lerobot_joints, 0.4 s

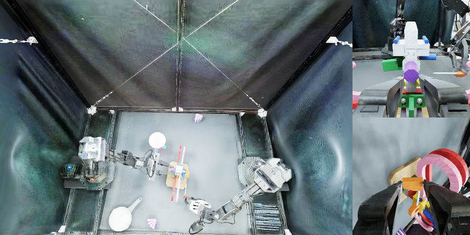R joints 39 13 27 -61 50 6, -142 -58 92, 36 62 -70, 10 72 69, 29. L joints 8 14 58 17 -73 -4, -1 29 133, -15 -99 -2, -99 15 0, 19. Camera -219 16 1240, 44 -1 -90, 1 -100 1
{"right_j1.pos": 38.7, "right_j2.pos": 12.9, "right_j3.pos": 26.6, "right_j4.pos": -61.3, "right_j5.pos": 50.3, "right_j6.pos": 5.5, "right_grip.pos": 47, "left_j1.pos": 7.8, "left_j2.pos": 13.9, "left_j3.pos": 57.7, "left_j4.pos": 17.2, "left_j5.pos": -72.7, "left_j6.pos": -4.1, "left_grip.pos": 32}

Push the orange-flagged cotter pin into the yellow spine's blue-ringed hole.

{"right_j1.pos": 36.9, "right_j2.pos": 14.9, "right_j3.pos": 25.4, "right_j4.pos": -63.4, "right_j5.pos": 48.8, "right_j6.pos": 6.8, "right_grip.pos": 0, "left_j1.pos": 7.8, "left_j2.pos": 13.9, "left_j3.pos": 57.7, "left_j4.pos": 17.2, "left_j5.pos": -72.7, "left_j6.pos": -4.1, "left_grip.pos": 14}
